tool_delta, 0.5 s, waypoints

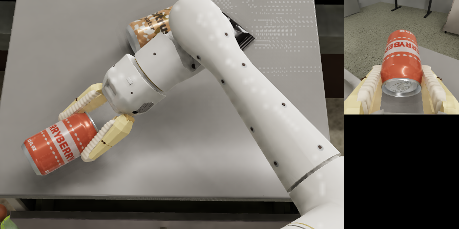R -155 852 359, -77 42 -49, -54 1 84, 64. Camera 913, 0 91 42, 100 0 0

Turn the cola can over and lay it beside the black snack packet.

R520501483495495495494
